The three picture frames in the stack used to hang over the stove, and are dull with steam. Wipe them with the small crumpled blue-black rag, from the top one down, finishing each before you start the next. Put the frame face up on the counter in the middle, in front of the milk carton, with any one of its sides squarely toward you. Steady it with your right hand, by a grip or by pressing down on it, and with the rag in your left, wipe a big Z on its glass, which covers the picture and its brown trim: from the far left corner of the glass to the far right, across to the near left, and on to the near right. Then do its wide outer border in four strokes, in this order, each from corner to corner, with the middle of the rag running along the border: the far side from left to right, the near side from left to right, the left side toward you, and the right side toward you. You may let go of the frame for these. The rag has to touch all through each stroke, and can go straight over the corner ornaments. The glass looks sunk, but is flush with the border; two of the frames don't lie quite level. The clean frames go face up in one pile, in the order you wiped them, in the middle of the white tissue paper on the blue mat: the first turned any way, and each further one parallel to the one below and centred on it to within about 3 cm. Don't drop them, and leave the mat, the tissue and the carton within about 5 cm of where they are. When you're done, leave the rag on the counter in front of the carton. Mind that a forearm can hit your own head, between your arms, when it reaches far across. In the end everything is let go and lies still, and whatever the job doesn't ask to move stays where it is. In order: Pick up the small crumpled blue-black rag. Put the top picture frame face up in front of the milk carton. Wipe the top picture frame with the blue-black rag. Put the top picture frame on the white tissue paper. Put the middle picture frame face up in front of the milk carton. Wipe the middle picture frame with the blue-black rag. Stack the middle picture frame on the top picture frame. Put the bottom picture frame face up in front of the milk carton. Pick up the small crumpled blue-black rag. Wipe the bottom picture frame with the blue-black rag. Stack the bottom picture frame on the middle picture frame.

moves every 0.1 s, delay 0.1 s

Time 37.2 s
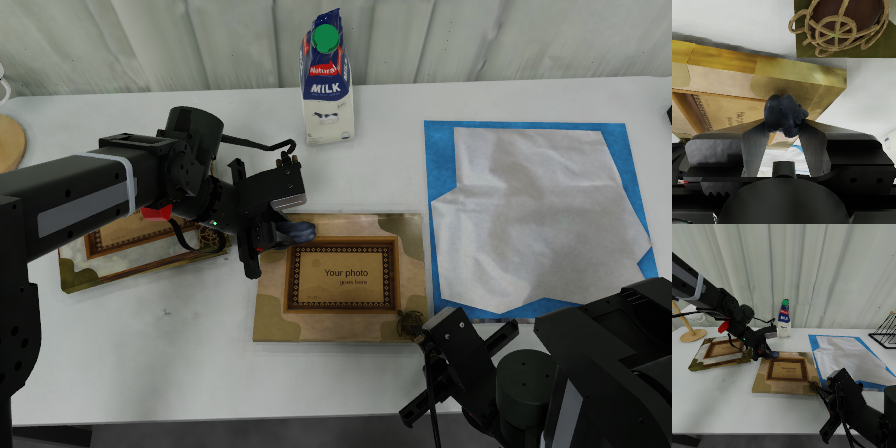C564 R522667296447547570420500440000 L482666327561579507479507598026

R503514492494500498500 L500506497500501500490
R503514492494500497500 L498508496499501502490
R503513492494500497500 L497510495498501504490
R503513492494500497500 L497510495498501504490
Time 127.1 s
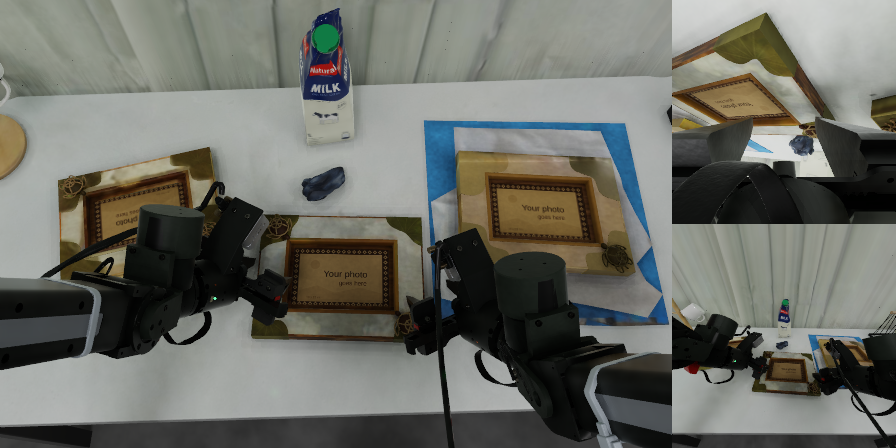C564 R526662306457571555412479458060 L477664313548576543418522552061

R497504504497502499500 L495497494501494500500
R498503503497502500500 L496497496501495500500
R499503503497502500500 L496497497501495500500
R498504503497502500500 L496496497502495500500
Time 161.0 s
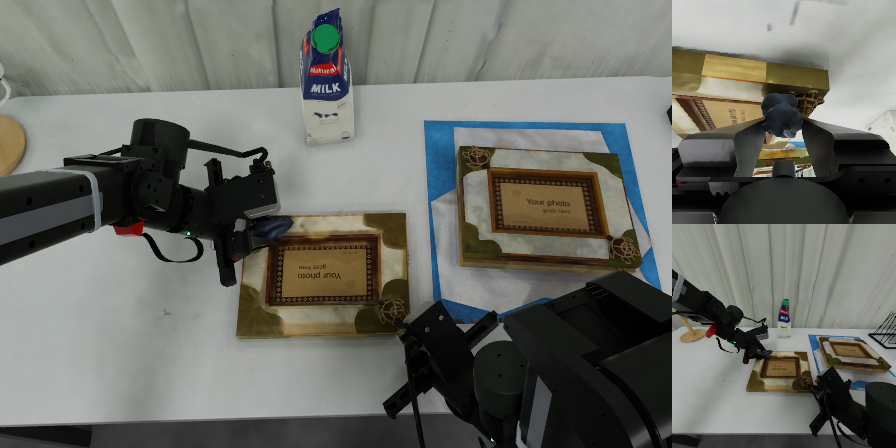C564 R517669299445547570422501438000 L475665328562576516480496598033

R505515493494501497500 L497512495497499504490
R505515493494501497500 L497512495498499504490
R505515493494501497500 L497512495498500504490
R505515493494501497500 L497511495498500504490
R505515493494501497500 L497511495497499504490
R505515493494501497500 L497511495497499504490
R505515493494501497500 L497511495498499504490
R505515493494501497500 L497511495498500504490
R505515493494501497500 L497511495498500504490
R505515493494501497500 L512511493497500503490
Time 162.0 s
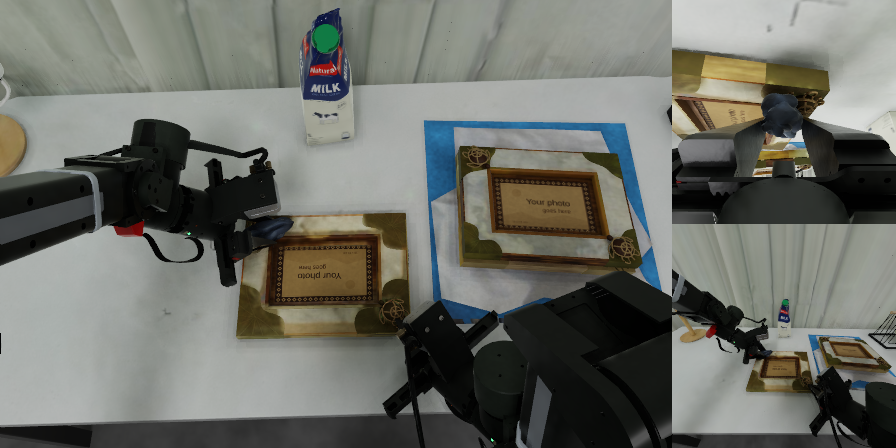C564 R517669299445547570422501438000 L475665328562576516480496598033

R505515493494501497500 L527511492497501502490
R505515493494501497500 L540511490497502501490
R505515493494501497500 L545513487496502501490
R505515493494501497500 L543512486495500502490
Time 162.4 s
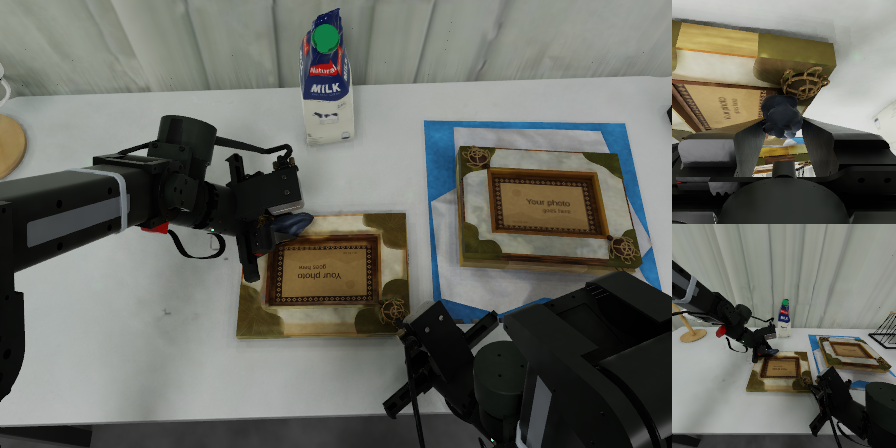C564 R517669299445547570422501438000 L484665330563576518481493598033

R505515493494501497500 L531512486494500502490
R505515493494501497500 L531511485494500502490
R505515493494501497500 L533510487494500502470
R505515493494501497500 L530509487495501502471
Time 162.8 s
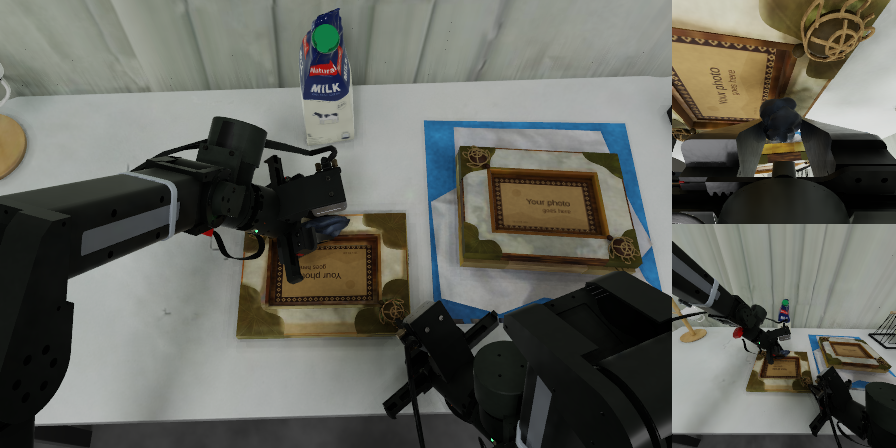C564 R517669299445546570422501438000 L498666330562577517480494598030

R505515493494501497500 L532509487495501501471
R505515493494501497500 L533509489495500501490
R505515493494501497500 L529509489496500502490
R505515493494501497500 L522509487496500502490
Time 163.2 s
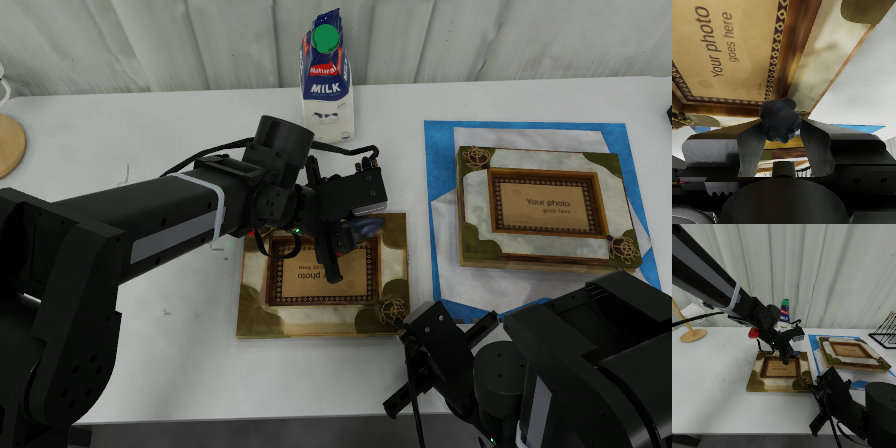C564 R517669299445547570422501438000 L510666329562577516481494598030

R505515493494501497500 L515509490496500502490
R505515493494501497500 L500509491496499503490
R505515493494501497500 L487510489497498504490
R505514493494501497500 L474510482497498504490
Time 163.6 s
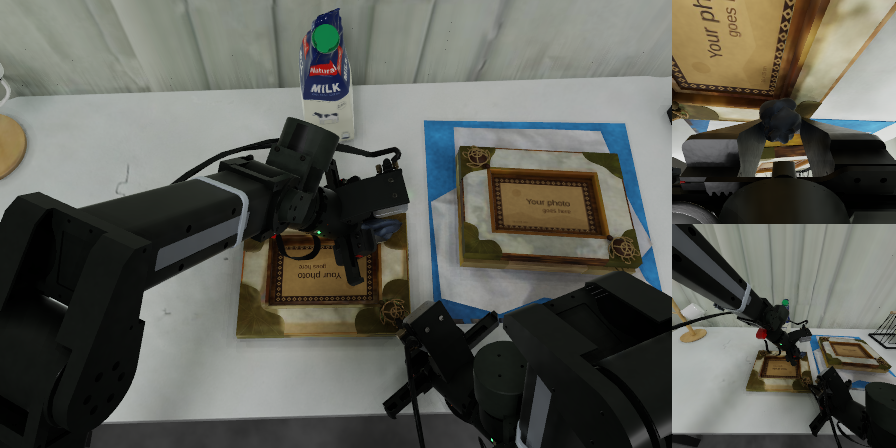C564 R517669299445547570422501438000 L512666328562577517481494598029

R505515493494501497500 L464511475496499504490
R505515493494501497500 L464511476496499504490
R505515493494501497500 L463511476496499504490
R505515493494501497500 L462511474496499504490
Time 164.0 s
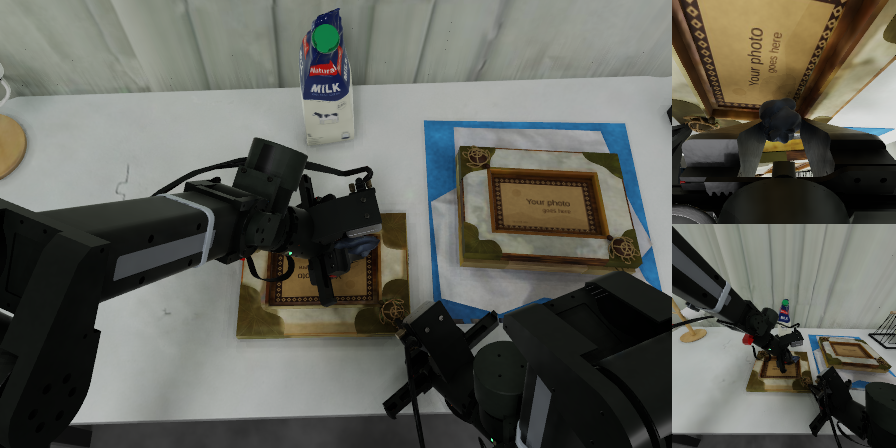C564 R517669299445546570422501438000 L503666321562577517480495598029

R505515493494501497500 L463511475496499504490
R505515493494501497500 L462511475497499505490
R505515493494501497500 L461512474497499505490
R505515493494501497500 L462512475496498505490
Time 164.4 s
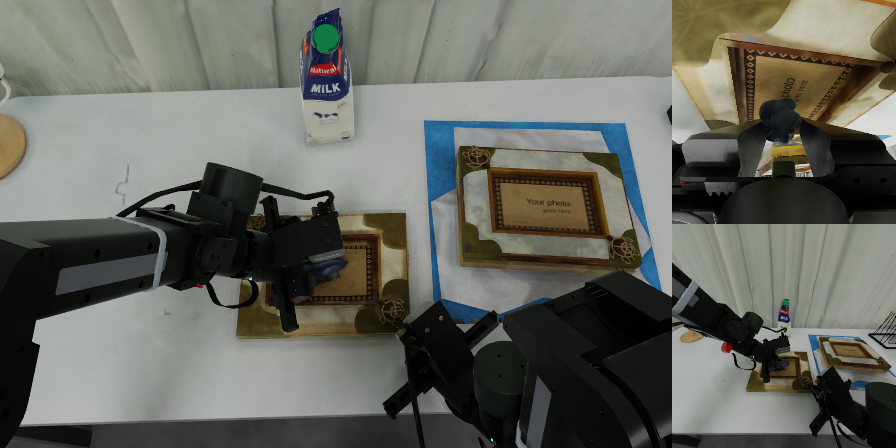C564 R517669299445546570422501438000 L491666313562576517481495598029

R505515493494501497500 L462512475496498505490
R505515493494501497500 L460512473496499506490
R505515493494501497500 L461513473496499506490
R505515493494501497500 L468512477496499507490
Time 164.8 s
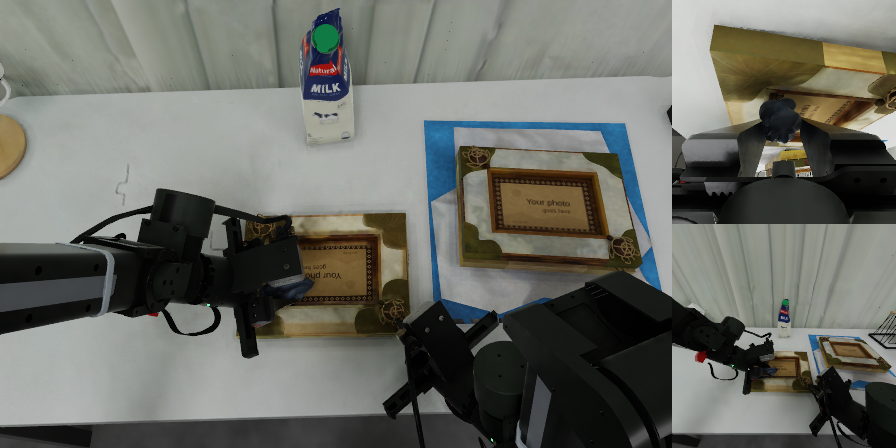C564 R517669299445546570422501438000 L482667307563576517480494598029

R505515493494501497500 L474512481495498507490
R505515493494501497500 L492512487496500504490
R505515493494501497500 L508511491496501501490
R505515493494501497500 L522510492496500501490
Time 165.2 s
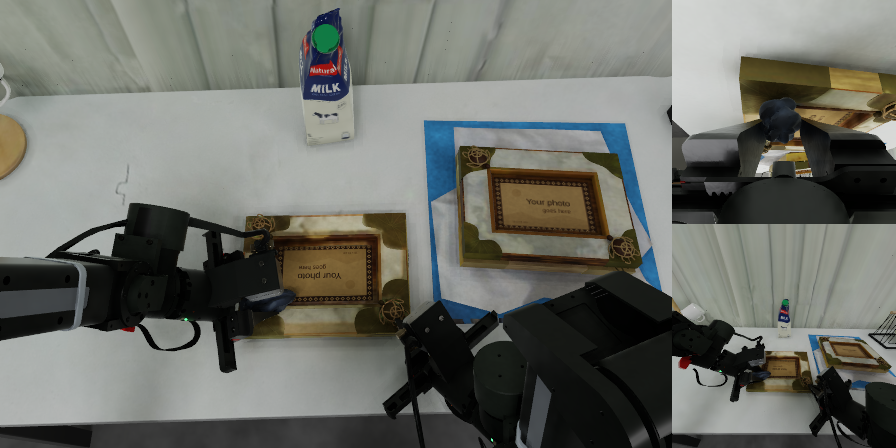C564 R517669299445546570422501438000 L477667304563576517481494598029

R505515493494501497500 L535509491497501502490
R505515493494501497500 L540510489497501503490
R505515493494501497500 L538510488495500503490
R505515493494501497500 L537510487494499503490
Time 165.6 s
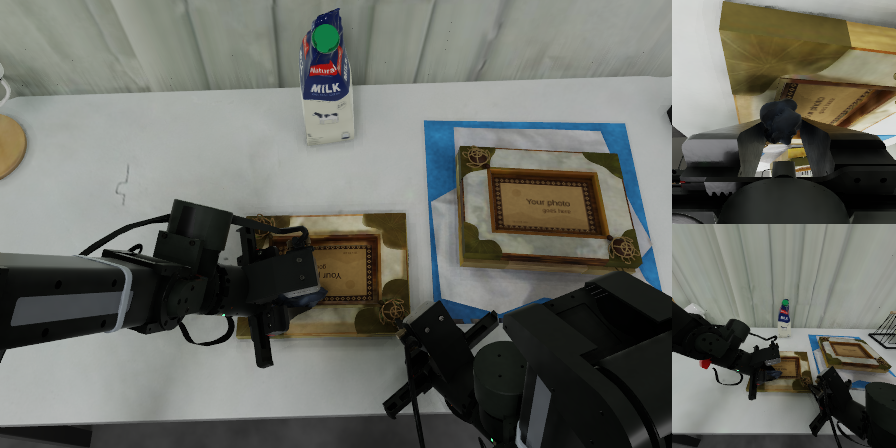C564 R517669299445546570422501438000 L489667305563575518481492598029

R505515493494501497500 L536509486494500503490
R505515493494501497500 L536509486495500503490
R505515493494501497500 L537509487495500502490
R505515493494501497500 L536508488495500502490
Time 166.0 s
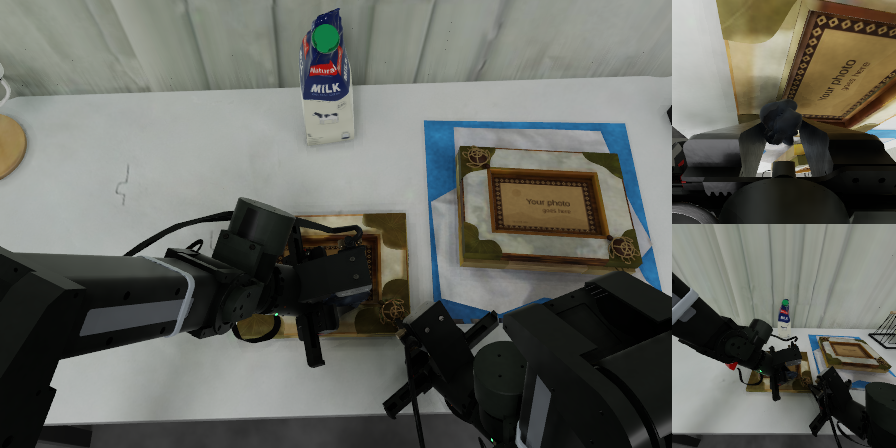C564 R517669299445546570422501438000 L505667305562576518481492598028

R505515493494501497500 L527508488495500502490
R505515493494501497500 L518508488495500502490
R505515493494501497500 L507496493497500501490
R505515493493501497500 L501484496499500500490
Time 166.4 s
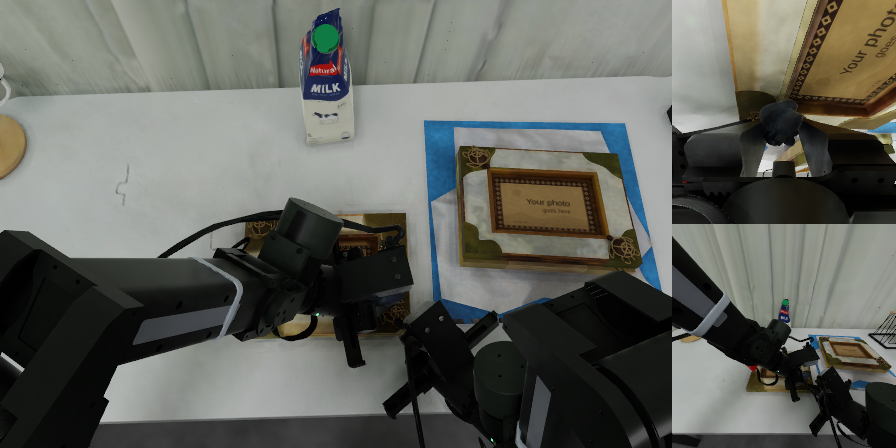C564 R517669299445546570422501438000 L513668305562577517481493598027

R505515493494501497500 L487483505
R505515493494501497500 L477484518
R505515493494501497500 L472489520
R505515493494501497500 L473491518
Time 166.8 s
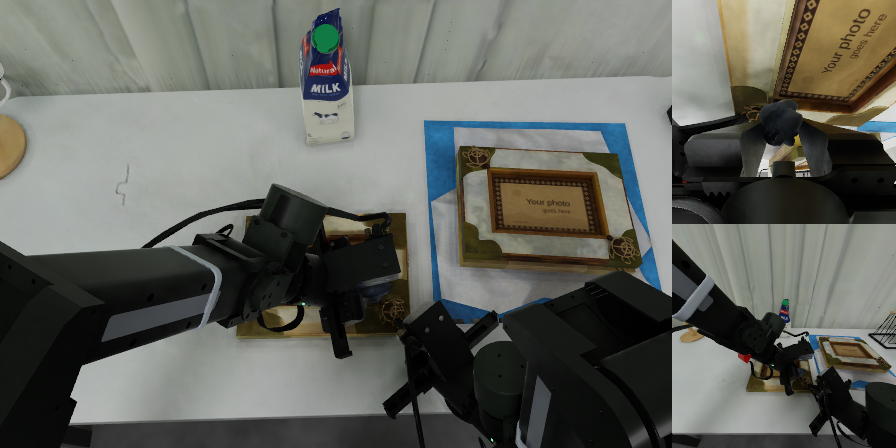C564 R517669299445546570422501438000 L506664308560578517479494598027

R505515493494501497500 L475492517499502498490
R505515493494501497500 L476494516499502498490
R505515493493501497500 L475496517
R505515493494501497500 L474497517
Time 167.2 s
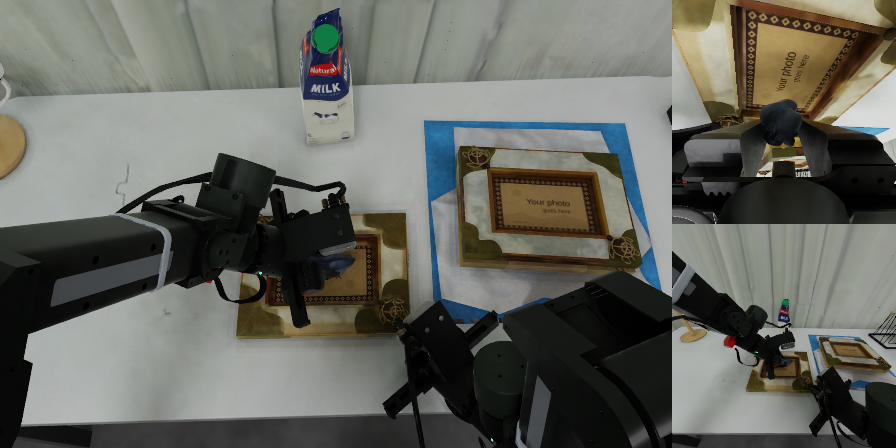C564 R517669299445546570422501438000 L494662317561578517479495598027

R505515493494501497500 L476497515499502498490
R505515493494501497500 L475497515
R505515493494501497500 L474497516499502498490
R505515493494501497500 L476496516499502498490
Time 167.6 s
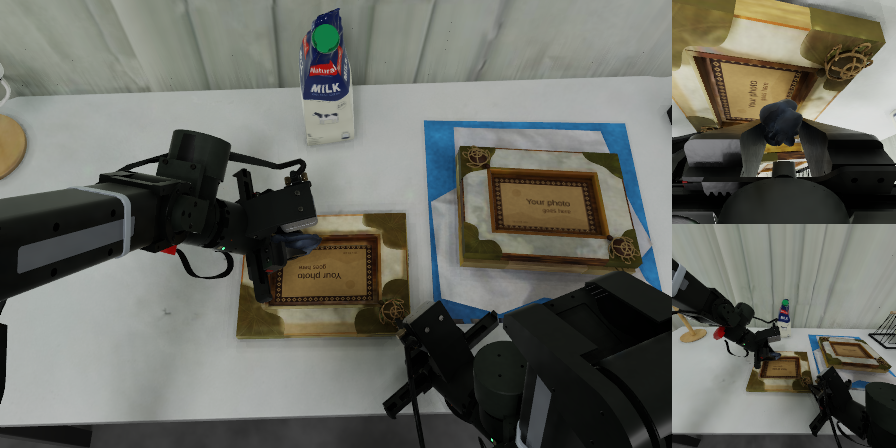C564 R517669299445546570422501438000 L485662323561578517479495598027

R505515493494501497500 L475499516499502498490
R505515493494501497500 L475502516499502498490
R505515493494501497500 L476504515499502498490
R505515493494501497500 L487508507
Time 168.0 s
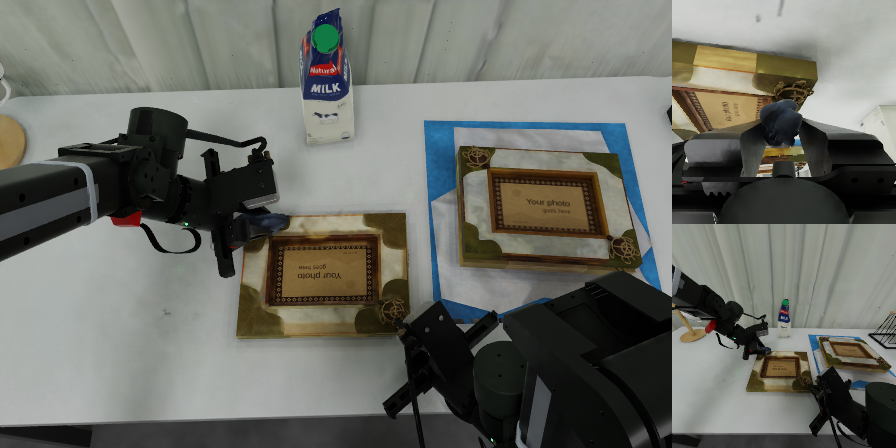C564 R517669299445546570422501438000 L472663332561578518479494598027

R505515493494501497500 L497511499498502499490
R505515493494501497500 L501512494497501501490
R505515493494501497500 L499510494497500502490
R505515493494501497500 L514507494497501501490
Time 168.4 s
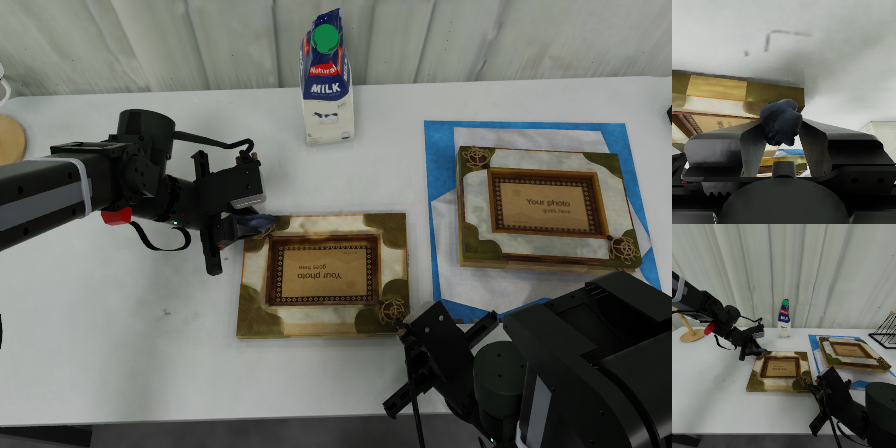C564 R517669299445546570422501438000 L470666332560578516480496598027

R505515493494501497500 L529506492497501500490
R505515493494501497500 L540506491497502499490
R505515493494501497500 L543506490497502499490
R505515493494501497500 L540506492497500500490
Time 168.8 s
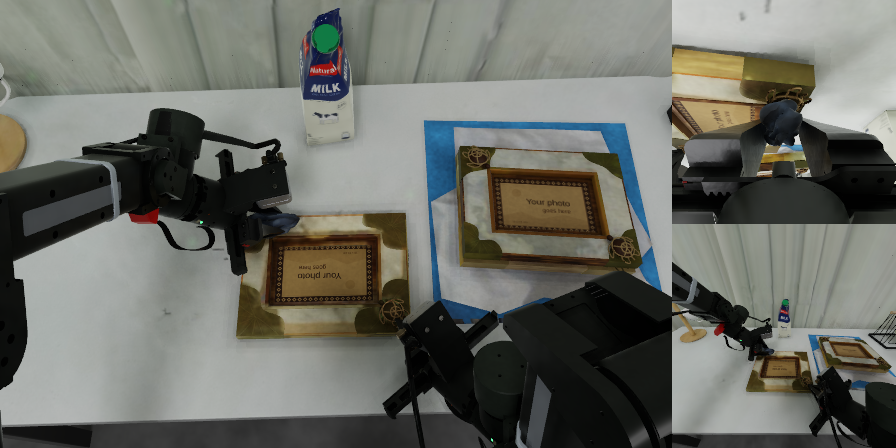C564 R517669299445546570422501438000 L480667332562577516481495598027

R505515493494501497500 L539506492497499501490
R505515493494501497500 L540505492497500501490
R505515493494501497500 L541505492496500501490
R505515493494501497500 L539506493497500501490
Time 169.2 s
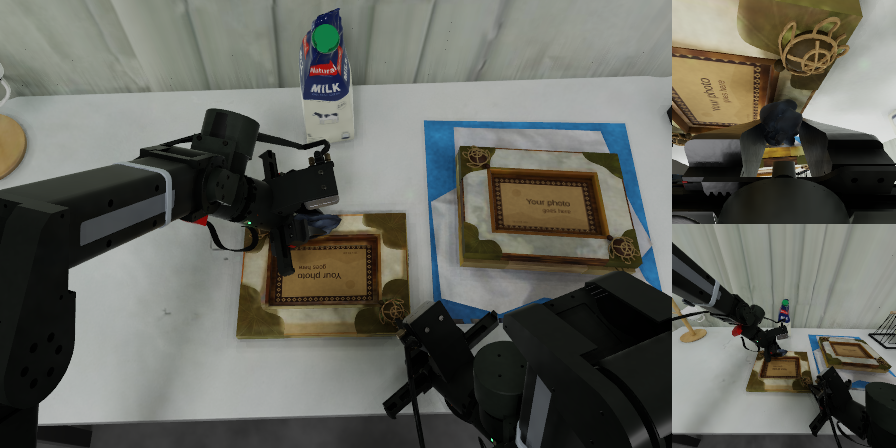C564 R517669299445546570422501438000 L496667332562577515482495598027

R505515493494501497500 L539505493497499501490
R505515493494501497500 L539505493497499501490
R505515493494501497500 L539506493497499501490
R505515493494501497500 L524506493
